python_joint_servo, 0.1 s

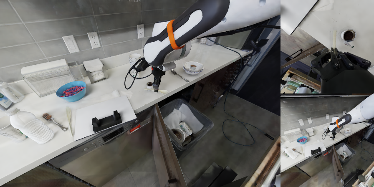R joints 48 29 -39 -106 25 130 137, 626 140 54, 2 2 -100, 63 -78 0, 12. Camera 245 466 451, 67 -37 -65, -52 -85 -5
arm.servo_j([0.836, 0.512, -0.684, -1.858, 0.433, 2.264, 2.398])
arm.gripper.move(0.012)

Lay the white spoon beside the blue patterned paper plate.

arm.servo_j([0.833, 0.516, -0.683, -1.849, 0.435, 2.262, 2.397])
arm.gripper.move(0.000)
